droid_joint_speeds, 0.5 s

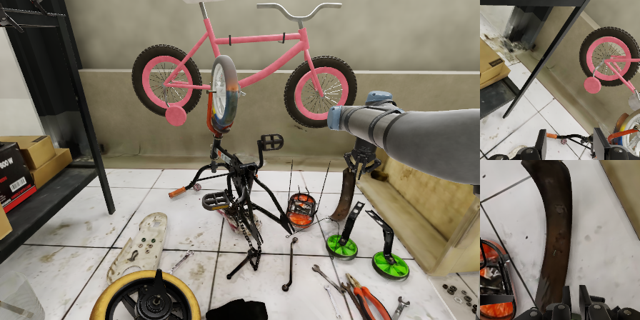R joints -103 -114 -77 -78 91 25, 621 -606 213, 3 0 -100, -62 -79 -2, 12. L joints -69 -66 -75 -74 75 -29, 444 283 736, 84 4 -55, 38 -76 52, 48. Camera -127 -11 705, 88 -15 -45, -17 -99 0

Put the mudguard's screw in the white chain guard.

[0.07, -0.24, -0.34, 0.59, 0.00, 0.07, 0.86, 0.00, 0.00, 0.00, 0.00, 0.00, 0.00, 0.45]
